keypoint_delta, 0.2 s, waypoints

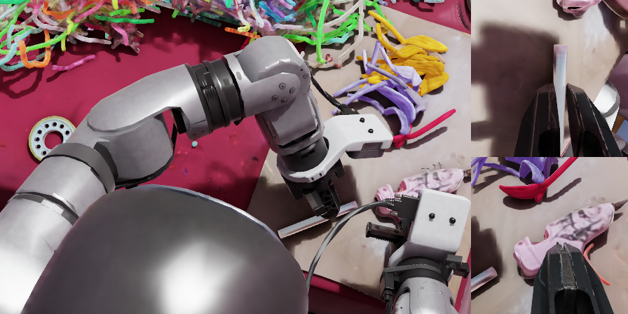R 203 734 115, 17 62 77, 98 0 -21, 0. L 108 753 113, 35 82 -45, 31 -56 -77, 9. Camera 775, 0 97 23, 100 0 0

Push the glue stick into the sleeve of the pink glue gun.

R498513489495518484495519484 L502498500500502504506493491
